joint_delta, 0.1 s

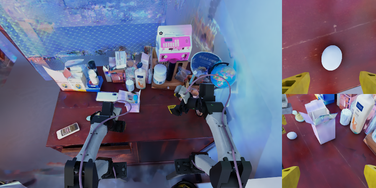R joints -3 67 59 -43 -49 -42, 290 -131 237, 45 73 -52, 85 -53 -1, 80. L joints -8 68 42 -47 8 5, 230 185 78, 26 -18 -95, -27 -96 10, 62. Camera -97 50 974, 51 -2 -86, -5 -100 -1

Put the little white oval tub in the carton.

R500500500500500500501 L491489466565495550501
